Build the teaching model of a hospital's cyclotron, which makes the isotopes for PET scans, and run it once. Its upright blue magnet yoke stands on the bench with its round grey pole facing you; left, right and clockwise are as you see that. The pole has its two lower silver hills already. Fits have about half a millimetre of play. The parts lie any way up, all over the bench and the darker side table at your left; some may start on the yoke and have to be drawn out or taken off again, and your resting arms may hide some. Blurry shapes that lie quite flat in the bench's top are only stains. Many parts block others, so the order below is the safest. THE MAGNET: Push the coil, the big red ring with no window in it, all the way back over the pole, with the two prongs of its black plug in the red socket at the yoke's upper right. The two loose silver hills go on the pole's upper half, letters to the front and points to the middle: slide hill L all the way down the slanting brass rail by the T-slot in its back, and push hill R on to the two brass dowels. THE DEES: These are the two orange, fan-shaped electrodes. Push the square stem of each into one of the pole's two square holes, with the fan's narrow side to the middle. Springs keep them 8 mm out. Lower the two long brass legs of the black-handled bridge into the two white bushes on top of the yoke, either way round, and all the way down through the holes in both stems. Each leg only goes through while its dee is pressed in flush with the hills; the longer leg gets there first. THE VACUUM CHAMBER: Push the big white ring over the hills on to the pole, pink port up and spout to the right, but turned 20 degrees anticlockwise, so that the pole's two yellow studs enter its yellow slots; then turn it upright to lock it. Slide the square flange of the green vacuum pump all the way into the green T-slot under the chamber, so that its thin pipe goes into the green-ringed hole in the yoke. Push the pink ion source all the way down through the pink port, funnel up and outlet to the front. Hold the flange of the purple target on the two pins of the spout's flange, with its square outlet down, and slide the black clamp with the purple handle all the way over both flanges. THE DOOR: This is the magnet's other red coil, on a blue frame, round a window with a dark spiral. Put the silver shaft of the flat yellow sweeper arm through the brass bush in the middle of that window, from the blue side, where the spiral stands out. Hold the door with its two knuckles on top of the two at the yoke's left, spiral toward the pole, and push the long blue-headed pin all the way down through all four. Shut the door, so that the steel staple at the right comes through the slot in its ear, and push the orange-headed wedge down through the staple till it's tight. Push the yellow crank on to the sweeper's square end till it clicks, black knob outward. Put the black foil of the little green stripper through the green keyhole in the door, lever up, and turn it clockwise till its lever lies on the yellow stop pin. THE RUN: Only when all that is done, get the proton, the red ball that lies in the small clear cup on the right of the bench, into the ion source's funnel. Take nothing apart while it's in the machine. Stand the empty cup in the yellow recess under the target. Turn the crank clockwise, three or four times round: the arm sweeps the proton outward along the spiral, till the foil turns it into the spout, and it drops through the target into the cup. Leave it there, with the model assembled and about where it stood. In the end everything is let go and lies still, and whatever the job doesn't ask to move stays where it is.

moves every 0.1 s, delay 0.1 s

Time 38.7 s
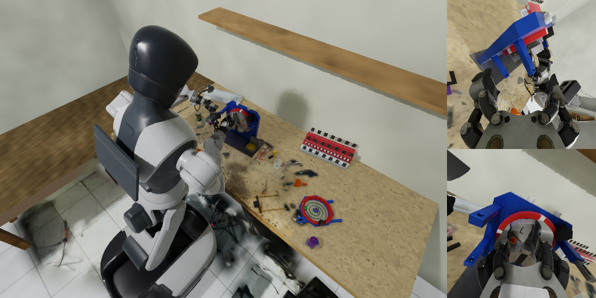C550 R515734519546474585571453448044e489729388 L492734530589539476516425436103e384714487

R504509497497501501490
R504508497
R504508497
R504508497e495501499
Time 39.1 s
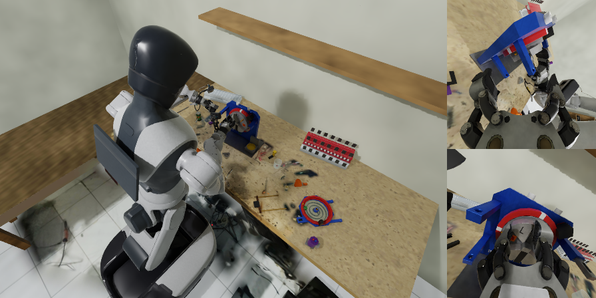C550 R516735518546476585571453448044e489729388 L492734530589539476516425436103e384714487

R504508497e495501499
R503506498
R501502499
R501502500
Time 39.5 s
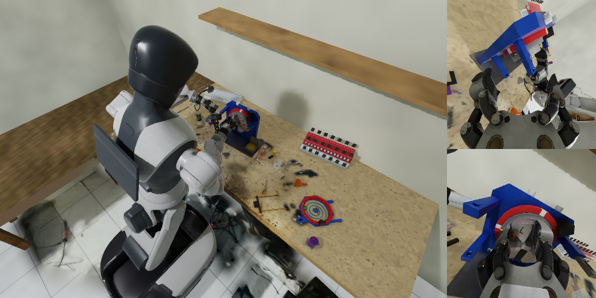C550 R516737518547477585571452448044e488729387 L492734530589539476516425436103e384714487

R501502500
R501502499
R501502499
R501502500
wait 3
R501501500500500500514
R501501500500500500511
R501501500500500500509
R499497500
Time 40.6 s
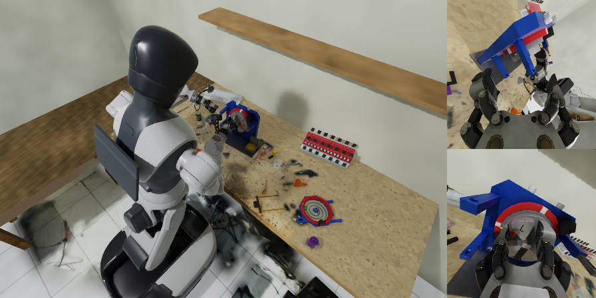C550 R517738518547478585571452448053e488729387 L492734530589539476516425436103e384714487

R499497500
R499497500
R499498500
hold
hold
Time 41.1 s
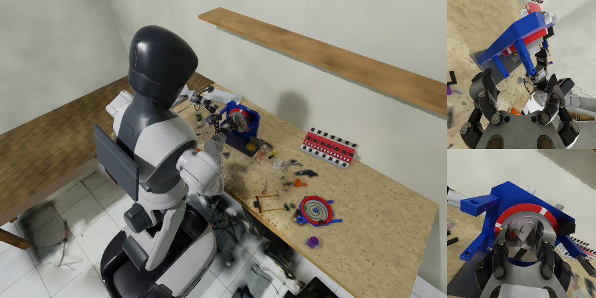C550 R517738518547477585571453448054e488729387 L492734530589539476516425436103e384714487

hold
R495502493
R492503486
R491505485
R495504491
R496503493500500501510
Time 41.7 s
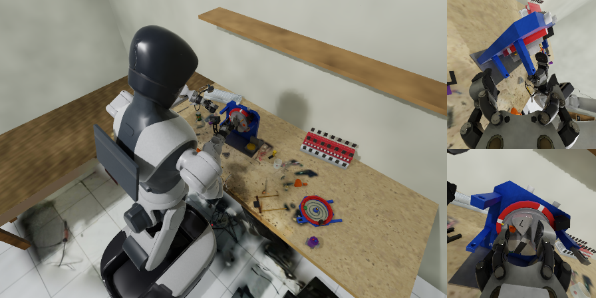C550 R514738513547477585571452448054e487731383 L492734530589539476516425436103e384714487

R496502492500501500510
R495503492500501500506
R495503494e490502493
R496502494e490502493
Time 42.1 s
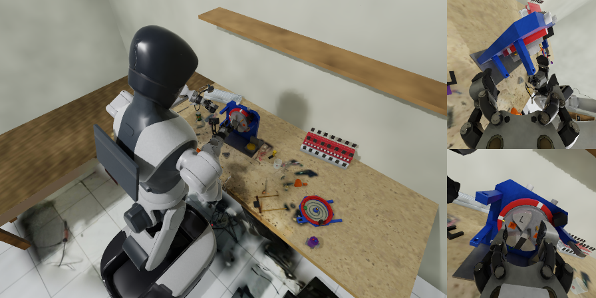C550 R513739511547477585571452448063e486732381 L492734530589539476516425436103e384714487

R497502493
R496502494
R498502496
R499501498
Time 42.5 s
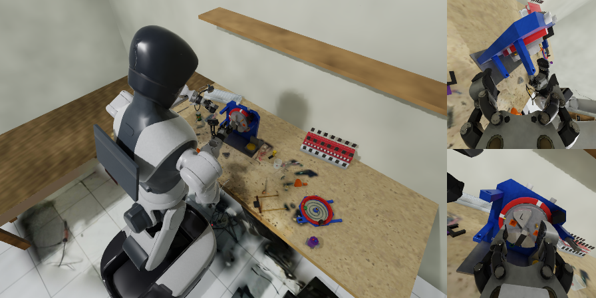C550 R511740509547477585571453448063e483732378 L492734530589539476516425436103e384714487

hold
hold
hold
R500500500e501500499
R500498501501499502500e501500500
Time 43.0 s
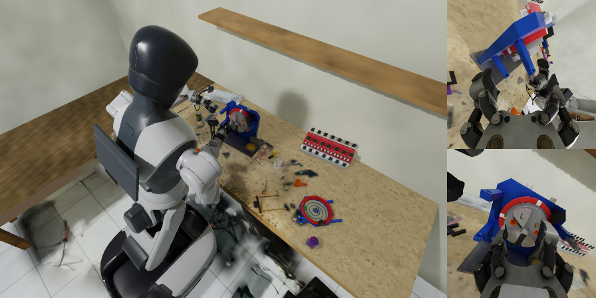C550 R511740508547477585571453448063e483732378 L492734530589539476516425436103e384714487

R500494501503499503500e502500501
R500490502504499505500e502500502
R500488503505499506500e503499502
R500484503507499507500e504499503
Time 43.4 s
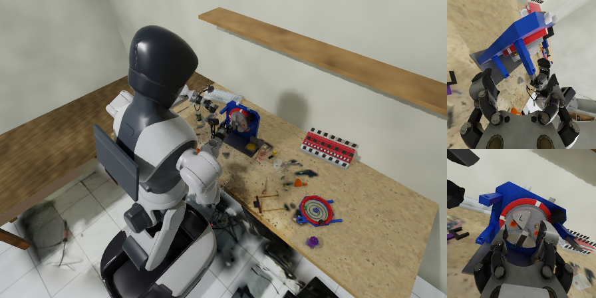C550 R511738509548477585574459447063e484732378 L492734530589539476516425436103e384714487

R500483503508499509500e505499504
R500481504509498510500e505499504
R499480504509498511500e506499504
R499480504509498512500e507498504
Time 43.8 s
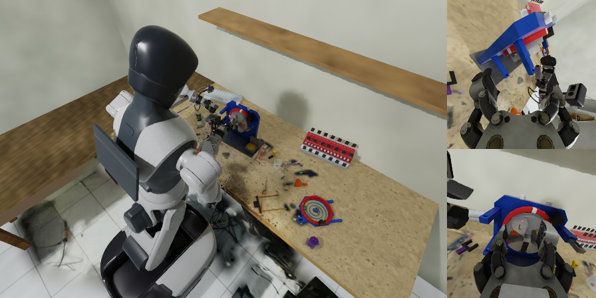C550 R511731510550474583580477444063e486732379 L492734530589539476516425436103e384714487

R498478503510498513500e507498505
R498478503511498514500e507498505
R497479503511497514500e507498505
R497481503510497515500e508498505
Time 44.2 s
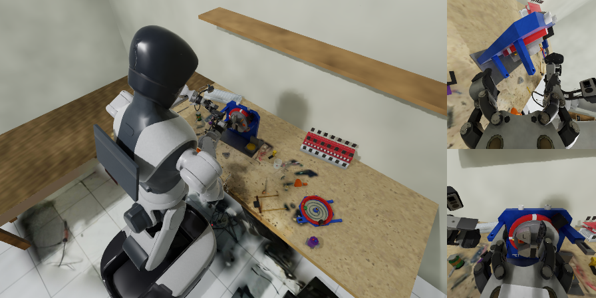C550 R511723510554474580584503445063e488731381 L492734530589539476516425436103e384714487

R497483503509497516500e508498505
R495483503509497516500e508497505
R494485502509497517500e508497505
R492488503508496517500e508497505
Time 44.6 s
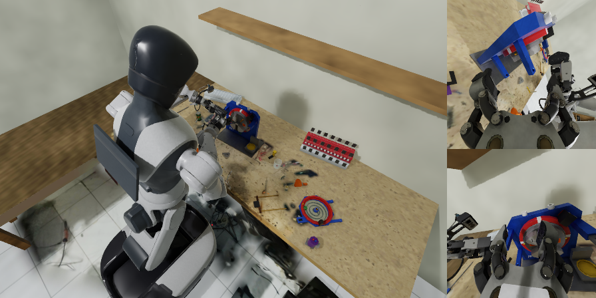C550 R510716511557477579581531451063e491730383 L492734530589539476516425436103e384714487

R491490503507496517500e508497505
R490492503506497517500e509497506
R488494503504496517500e509496506
R486497503503495517500e508497505
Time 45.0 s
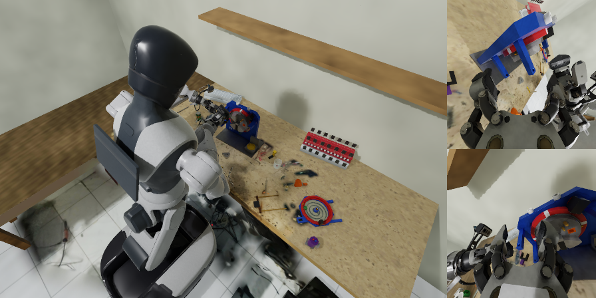C550 R506714512558486580572556458063e494729385 L492734530589539476516425436103e384714487

R485499502503496517500e508497505
R483501501501496516500e508496505
R482502501500496515500e508496505
R481503501499496514500e507496505
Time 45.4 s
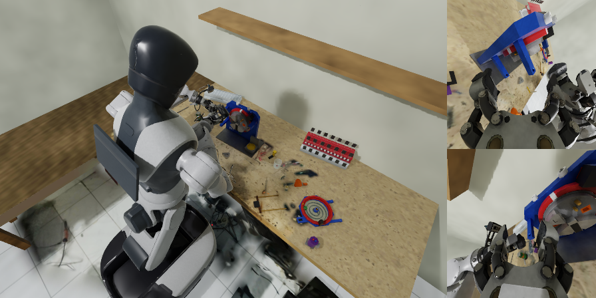C550 R500715512555500583557574463063e497728387 L492734530589539476516425436103e384714487

R480504501498495513500e507496504
R480505500498495512500e507497504
R481506498498496511500e507497503
R481506498497496510500e506497503
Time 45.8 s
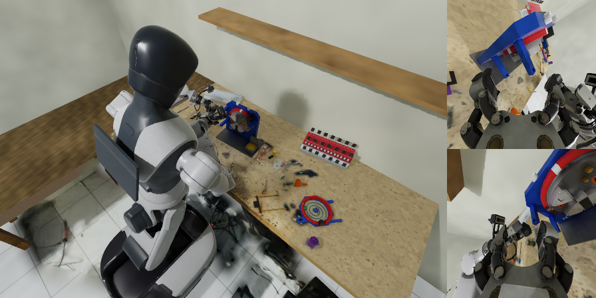C550 R493718512548513587543582463063e500727389 L492734530589539476516425436103e384714487

R482505498497496509500e505497503
R483505497497496508500e505497503
R485505497497496506500e505498502
R488504498497497505500e504498502
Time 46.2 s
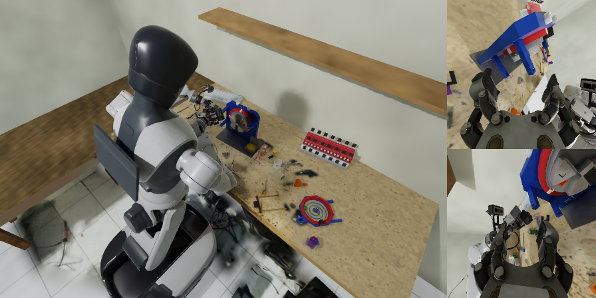C550 R486721511541524588534586461063e501726390 L492734530589539476516425436103e384714487

R490504498498498504500e503498502
R492502498499499502500e502499502
R496501499e501499501
Re501499501
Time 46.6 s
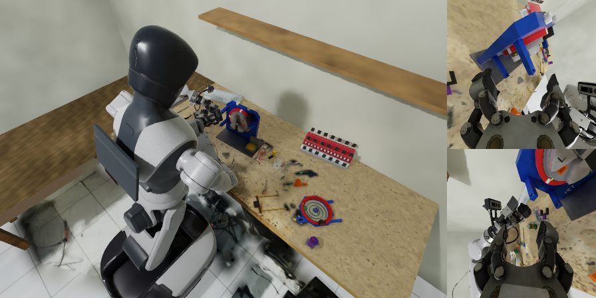C550 R482723510537528588531586459063e502725390 L492734530589539476516425436103e384714487

hold
hold
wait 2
R500500500499499501500e501499500
R500504500498499502500e502499501
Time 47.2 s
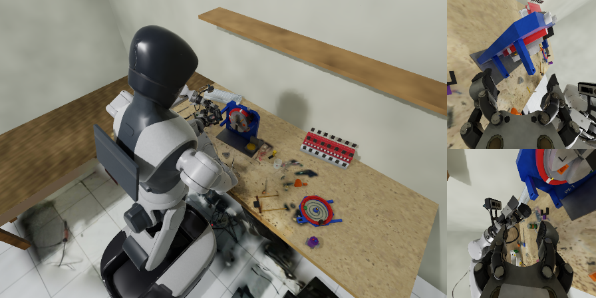C550 R482723510537529588531586459063e503725390 L492734530589539476516425436103e384714487

R502509501497500502500e504498502
R504515501495500503500e506497503
R504521500493500504500e507496503
R506525499492501504500e509495504
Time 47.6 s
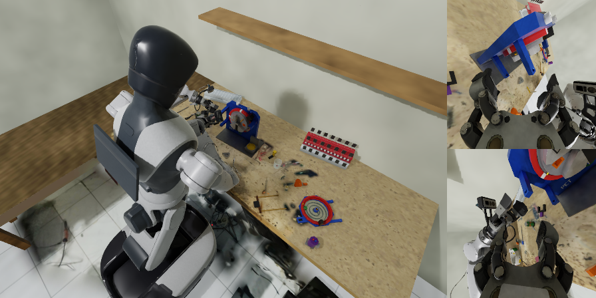C550 R482727510535535587527585455063e504724391 L492734530589539476516425436103e384714487

R507528498491501505500e510494504
R509531497490501505500e512493504
R512532495489502506500e513492505
R513533493487503506500e513491505
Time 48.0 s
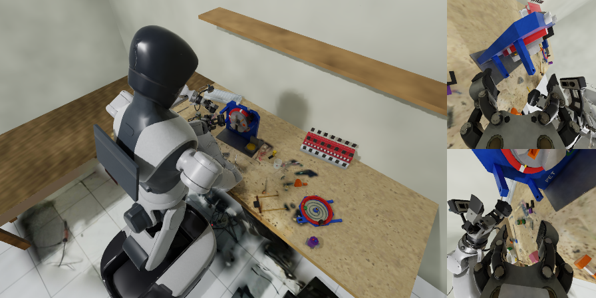C550 R485739509532550580519580443063e508721393 L492734530589539476516425436103e384714487

R515533491487503506500e514490506
R516533489486504507500e515489505
R519533486486505507500e515488505
R520530485486506507500e515488505
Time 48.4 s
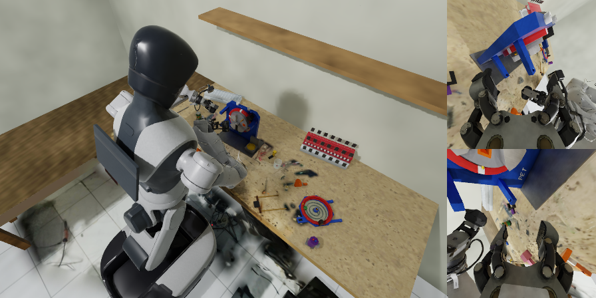C550 R490754505529569567507568427063e514717395 L492734530589539476516425436103e384714487

R521529482485507507500e515487505
R521525481485507508500e515486505
R521521480486508508500e515486504
R522518479486509507500e514486504
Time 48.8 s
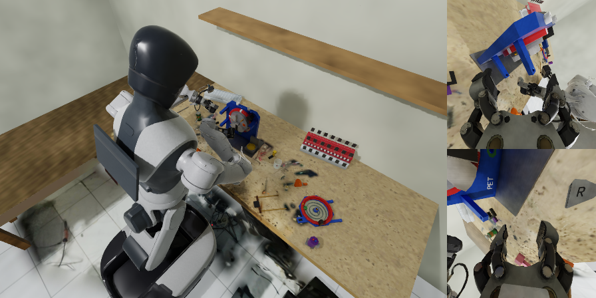C550 R497766498525585547491550414063e520712397 L492734530589539476516425436103e384714487

R520515479486508507500e513486504
R518511480487509507500e513486503
R517508480488509507500e512486502
R515505481489508508500e512487501
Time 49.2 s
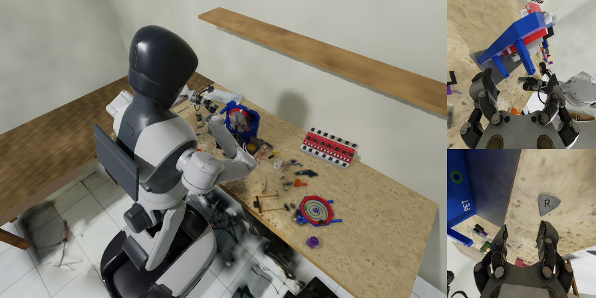C550 R504773489518595526475530408063e525706399 L492734530589539476516425436103e384714487

R515502482490508507500e511487501
R513500485491508506500e510488501
R510499487492508506500e508489501
R509498489494507505500e507491500
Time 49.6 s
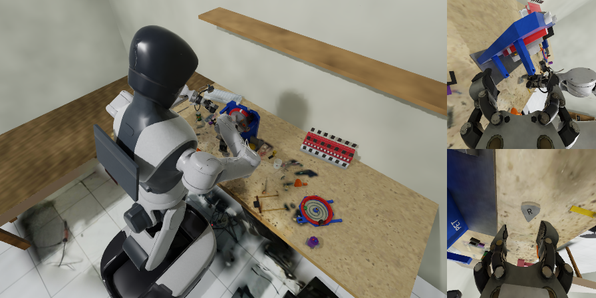C550 R508774481509599510462512408063e529702400 L492734530589539476516425436103e384714487

R508497491495505504500e506492500
R506497492495504504500e505493500
R505498495497503503500e504495500
R503499497e502497500
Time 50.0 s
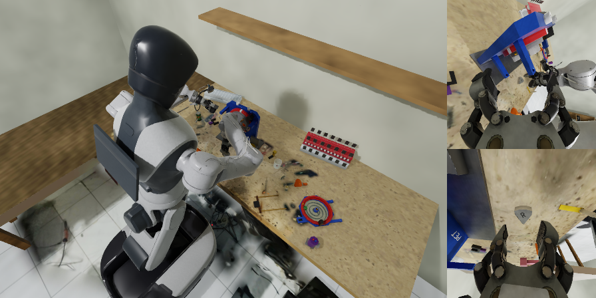C550 R510773478503600502455503411063e531699400 L492734530589539476516425436103e384714487

Re501499500
hold
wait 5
R501508501
R501516501
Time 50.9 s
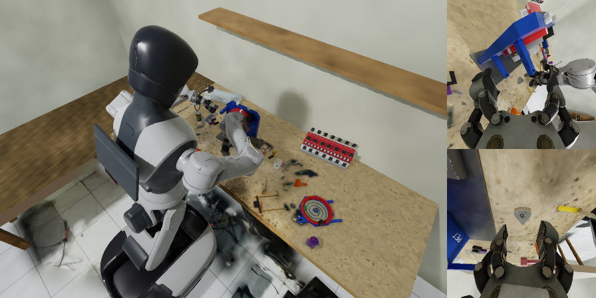C550 R511773477503600502454503411063e531698400 L492734530589539476516425436103e384714487

R501520499499501500500
R499518499e500492507
R499514499e502489508
R505506500
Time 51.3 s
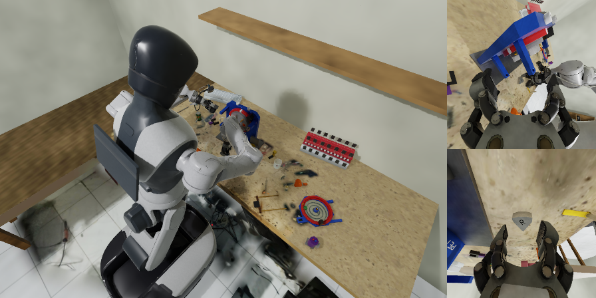C550 R511780477501600501453502412063e530698401 L492734530589539476516425436103e384714487

R503505501
R501506501
R500508500
R499509499e499496504
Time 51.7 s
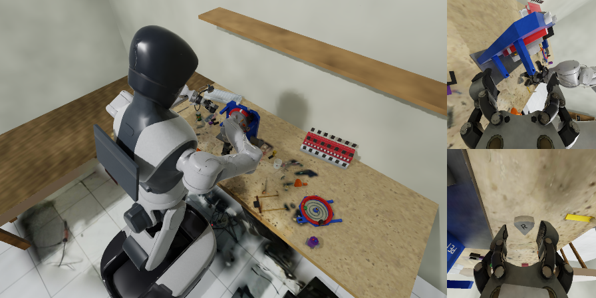C550 R512782477502600501453502412063e530697402 L492734530589539476516425436103e384714487

R499509499e499495505
R502506500
R501502501500500500460
R500501501500500500460
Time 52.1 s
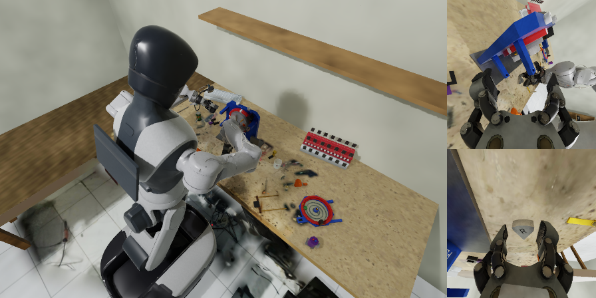C550 R512785477502600501454502411057e530696403 L492734530589539476516425436103e384714487

R500501501500500500460
R500500500500500500460
R500500500500500500460
R500501500500500500460
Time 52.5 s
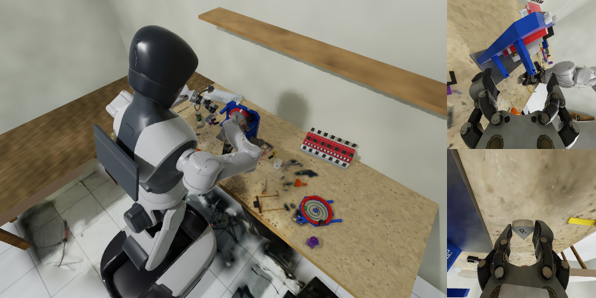C550 R512785477502600501454502411044e530696403 L492734530589539476516425436103e384714487

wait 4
R500486500 L497504488498502503500
R500472500 L494508476495504507500
R501467503504500498490 L492510470494505508500
R503471503507499496490 L492510471495504508500
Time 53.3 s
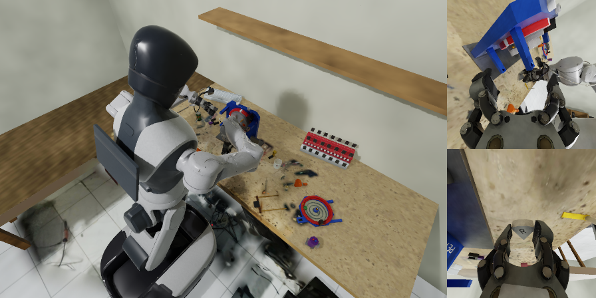C550 R511779477503600501453502412044e532694402 L490735524585544471519423439103e383714486

R504481501510497492490e517486488 L491511471495504508500
R505487501514496489490e517489485 L490511471495504508500
R506491497514495488490 L494507483497502504500e489494504
R507492496513495488490 L498503494e491492507
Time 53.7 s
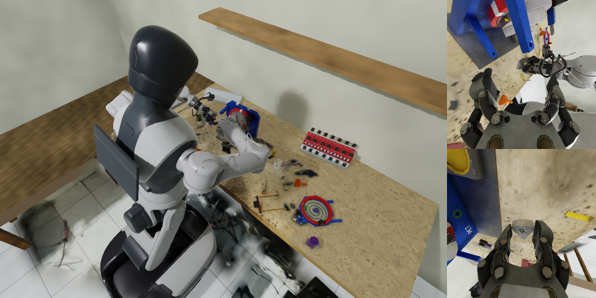C550 R513772478515597518458523412044e538690397 L487739514579550464524421444103e379714485

R507492496512495488490 L498502499
R506492496512495487490
R506491496511496486490
R505491496510496486490
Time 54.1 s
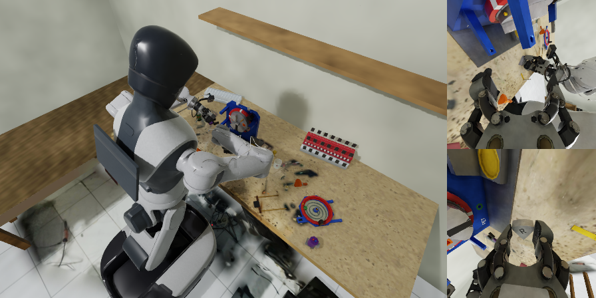C550 R516767478532587538471547417044e541690392 L487740513578550463525421444103e377713486

R504490497509495485490 Le497495506
R503490497508495485490e500495504 Le497494506
R501488500508495485490e498494509
R501485503508495483490
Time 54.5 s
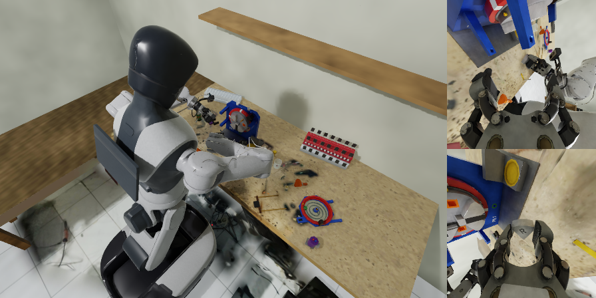C550 R519763477547572551488563423044e541690392 L487740513578550463524421444103e376712487

R499484504508495483490
R497484505507495484490
R497482507506495484490
R497480509506495483490
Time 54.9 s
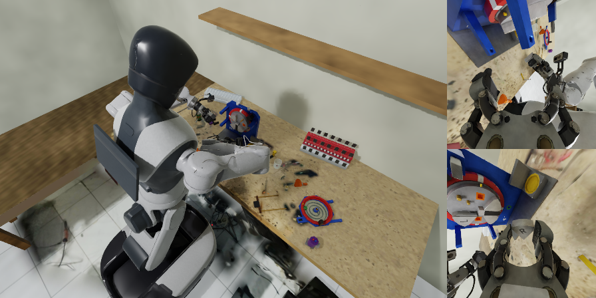C550 R519756478559552562510572431044e539691395 L487740513578550463524421444103e376711488

R498479512505495482490 Le498495505
R499482511504496483490 Le498494506
R505490505503500487490
R504483513503497484490e491512498
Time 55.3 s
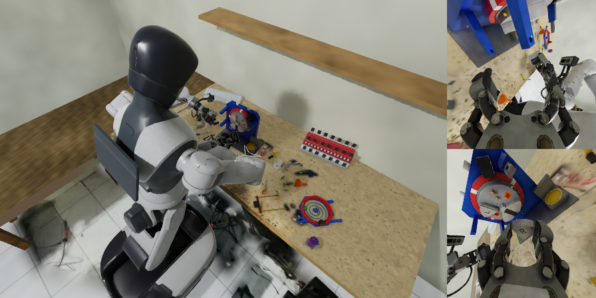C550 R517746484565529571535571439044e534703390 L487740513578550463524421444103e375710489

R505480520503495483490
R507480523502494483490
R511481523501495484490e499497506
R512484521501496487490e498501502
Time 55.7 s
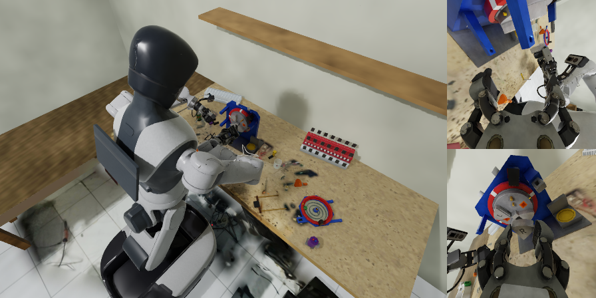C550 R519739492564511576556561445044e533704391 L487740513578550463524421444103e375710489

R512491516501498491490
R507495509501499495490
R505495508500499496490
R505496509500498496490e498505497
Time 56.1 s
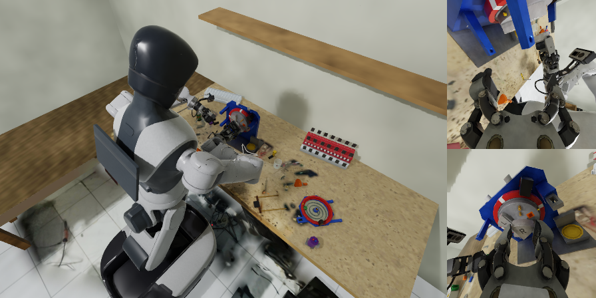C550 R522736497562503578565555447044e532704392 L487740513578550463524421444103e375710489

R507495509500499495490e497506496
R508499505
R506498505500500498490
R504496506500499497490
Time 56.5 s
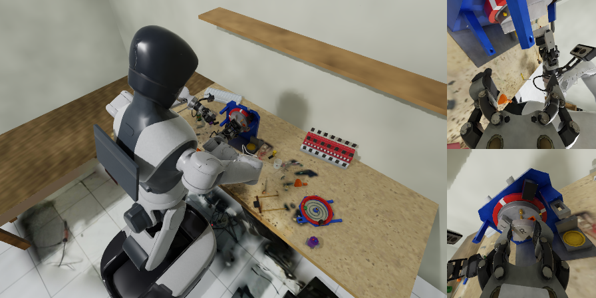C550 R524736500561500579568551447044e532705392 L487740513578550463524421444103e375710489

R505496506500499497490
R504496507500499497490e498504498 Le499496504
R503497505e497506496 Le499496504
R503500500
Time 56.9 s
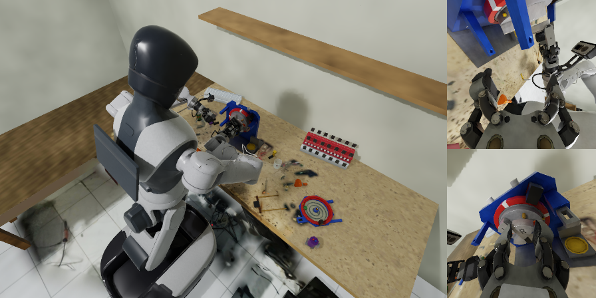C550 R525735503559498581571548449044e532705392 L487740513578550463524421444103e375709489

hold
R501498500
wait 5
R502499502
R504499504501500500490
